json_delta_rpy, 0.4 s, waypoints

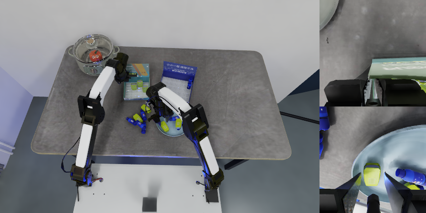R 300 -65 32, -29 -11 -95, 54 -84 -7, 41. L 561 172 59, 34 0 -94, 3 -100 1, 2. Camera -106 -33 981, 47 -1 -88, 2 -100 2

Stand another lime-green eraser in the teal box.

{"right": {"position": {"x": -4.8, "y": -1.9, "z": -10.5}, "rotation": {"roll": -0.5, "pitch": 0.4, "yaw": -0.5}}, "left": {"rotation": {"roll": -0.1, "pitch": 0.0, "yaw": 0.0}, "grip": 0.00}}
